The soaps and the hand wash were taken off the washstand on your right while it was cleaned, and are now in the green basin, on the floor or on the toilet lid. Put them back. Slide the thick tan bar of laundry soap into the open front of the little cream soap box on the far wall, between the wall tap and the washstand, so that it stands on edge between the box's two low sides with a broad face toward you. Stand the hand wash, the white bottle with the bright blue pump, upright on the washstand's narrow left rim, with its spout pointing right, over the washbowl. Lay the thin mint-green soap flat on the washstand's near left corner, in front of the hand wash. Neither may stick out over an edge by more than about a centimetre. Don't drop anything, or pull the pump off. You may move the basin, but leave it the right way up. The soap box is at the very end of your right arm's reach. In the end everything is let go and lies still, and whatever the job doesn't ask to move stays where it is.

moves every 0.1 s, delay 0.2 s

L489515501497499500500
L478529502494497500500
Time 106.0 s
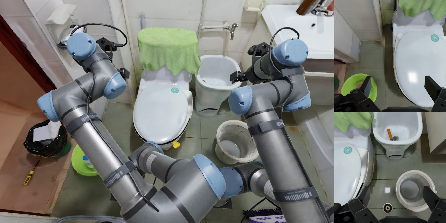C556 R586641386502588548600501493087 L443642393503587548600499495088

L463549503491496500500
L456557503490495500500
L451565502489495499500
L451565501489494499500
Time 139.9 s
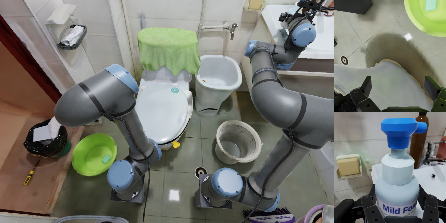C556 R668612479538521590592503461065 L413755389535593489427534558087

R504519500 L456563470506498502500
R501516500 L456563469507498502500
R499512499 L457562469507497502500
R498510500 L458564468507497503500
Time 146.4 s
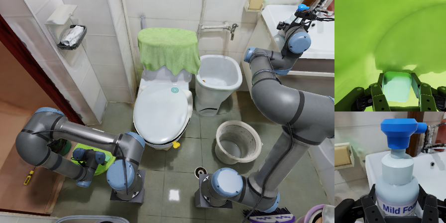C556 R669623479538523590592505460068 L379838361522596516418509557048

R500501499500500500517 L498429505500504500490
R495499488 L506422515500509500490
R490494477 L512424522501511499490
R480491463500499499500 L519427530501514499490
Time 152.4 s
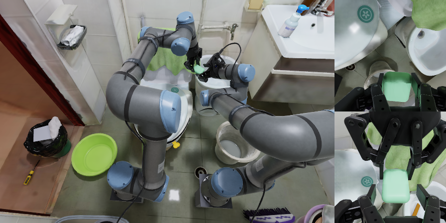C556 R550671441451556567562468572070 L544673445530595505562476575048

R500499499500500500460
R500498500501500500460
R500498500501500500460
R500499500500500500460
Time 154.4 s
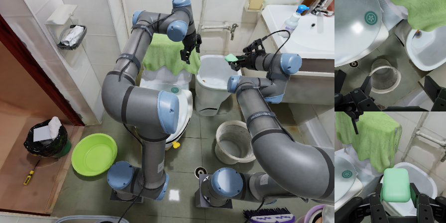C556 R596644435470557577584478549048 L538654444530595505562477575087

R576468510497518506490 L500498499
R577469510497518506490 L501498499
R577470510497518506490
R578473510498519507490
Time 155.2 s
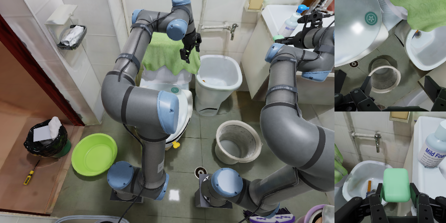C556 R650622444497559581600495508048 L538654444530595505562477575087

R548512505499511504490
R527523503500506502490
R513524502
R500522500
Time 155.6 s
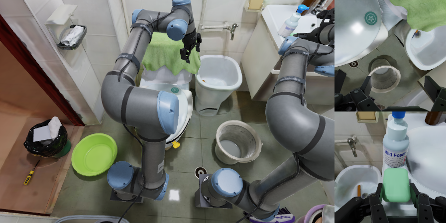C556 R668624447505560580600500494048 L538654444530595505562476575087

R498519500
R498511500
R499505501
hold
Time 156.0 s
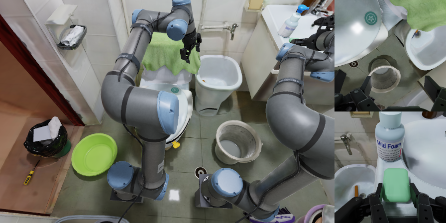C556 R668631447506559580600500493048 L538654444530595505562476575087

hold
hold
hold
R499502500
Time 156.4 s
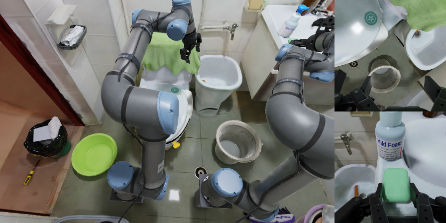C556 R668631447506559580600500493048 L538654444530595505562476575087

R499503500
R499504500
R499502499
R499502499499499500490
R498502499
R499501499
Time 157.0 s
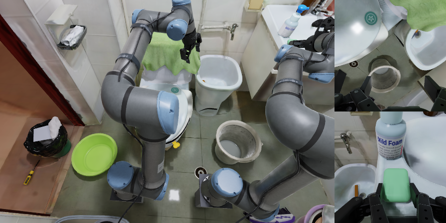C556 R667632447505560580600500494048 L538654444530595505562476575087

R499503500
R500502500
R500503500
R500503500
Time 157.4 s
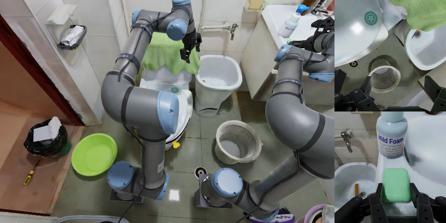C556 R667633447505560580600500494048 L538654444530595505562476575087

R500504500
R500503500
R500503500
R500503500
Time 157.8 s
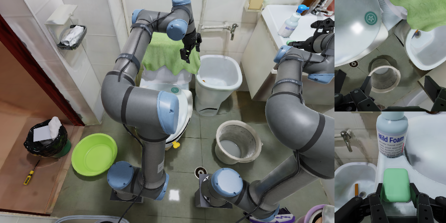C556 R667634447505560580600500494048 L538654444530595505562476575087

R500504500
R500504500
R500500500
hold
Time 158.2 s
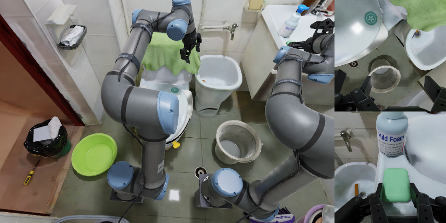C556 R667634447505560580600500494048 L538654444530595505562476575087

R500499500
hold
hold
R500500500500500500539
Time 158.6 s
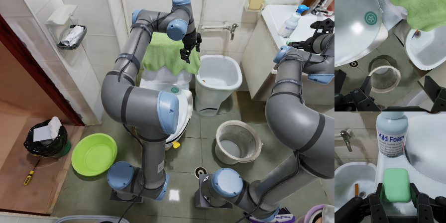C556 R667634447505560580600500494048 L538654444530595505562476575087

R500500500501500500539
R500500500501500500539
R500500500500500500532
R500489494501500500519
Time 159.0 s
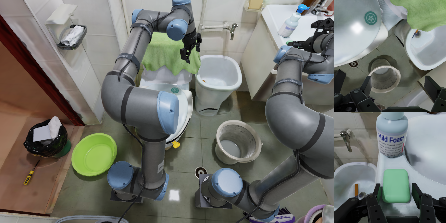C556 R667634447505559580600500494068 L538654444530595505562476575087

R499479489503500499506
R498467483509500499500
R498462482513500498500
R499468484515500499500
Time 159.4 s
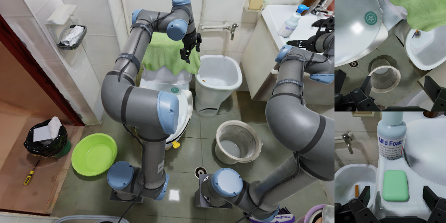C556 R667628444505556582600499494087 L538654444530595505562476575087

R499475488513500499500
R499485492510500499500
R498487494508500499500
R499493496505500499500
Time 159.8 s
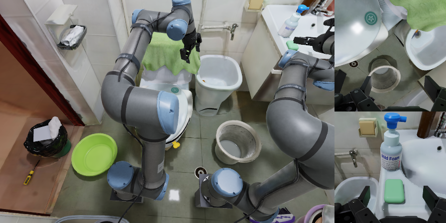C556 R667618440506542591600500494087 L538654444530595505562476575087

R499496498
hold
hold
hold
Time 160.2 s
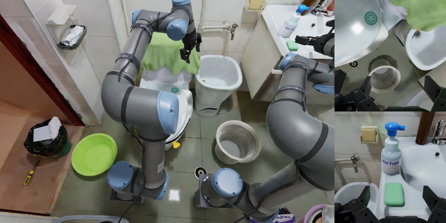C556 R667617439506538592600499494087 L538654444530595505562476575087

hold
hold
hold
hold
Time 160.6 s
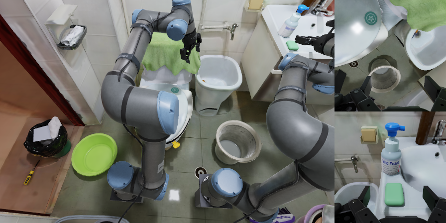C556 R667616439506538592600499494087 L538654444530595505562476575087

hold
hold
hold
hold
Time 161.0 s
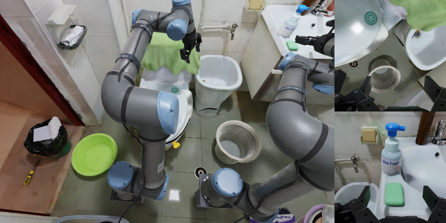C556 R667616439506538592600499494087 L538654444530595505562476575087

hold
hold
hold
hold
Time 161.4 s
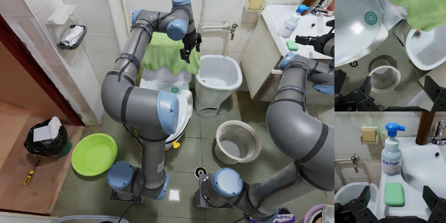C556 R667616439506538592600499494087 L538654444530595505562476575087

done
